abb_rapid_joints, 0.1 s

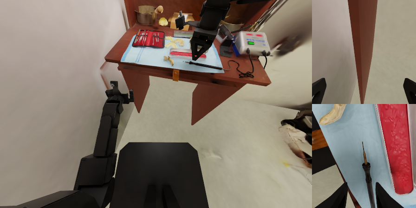R joints -112 32 115 -93 -106 9 77, 565 -136 50, -1 0 -100, 90 -43 -1, 37. L joints -4 -5 0 106 5 -1 -32, 559 222 -171, 94 -2 -34, -3 -100 -1, 100. Torso joints 200. Base. Camera 217 27 254, 50 -1 -87, 0 -100 1
T_ROB_R: MoveAbsJ [-111.8,32.0,115.2,-93.1,-106.4,9.4,76.7], vmax, fine, tool0;
T_ROB_R: g_MoveTo 36.7;
T_ROB_L: MoveAbsJ [-3.7,-5.3,0.4,106.0,4.9,-0.7,-32.1], vmax, fine, tool0;
T_ROB_L: g_MoveTo 99.5;
Set_torso [200.0];
Set_base [0.0,0.0,0.0];

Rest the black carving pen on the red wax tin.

T_ROB_R: MoveAbsJ [-111.9,34.0,115.4,-93.1,-104.9,14.7,77.2], vmax, fine, tool0;
T_ROB_R: g_MoveTo 36.0;
T_ROB_L: g_MoveTo 99.4;
Set_base [0.0,0.1,0.0];
